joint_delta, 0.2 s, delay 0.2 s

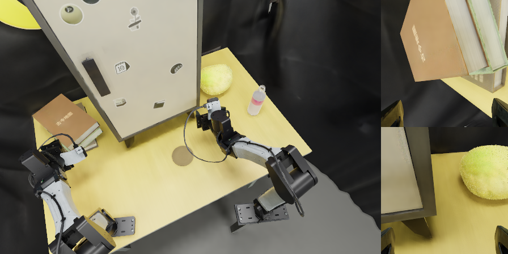R joints 29 88 44 25 15 6, 415 -128 168, 92 21 -34, 23 -97 0, 85. L joints 39 58 38 -15 20 103, 285 469 178, 81 23 -54, -52 -14 -84, 75. Camera -122 -19 971, 50 -3 -87, -10 -100 -2

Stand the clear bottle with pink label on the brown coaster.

R394467411594445473509 L500500500500500500499
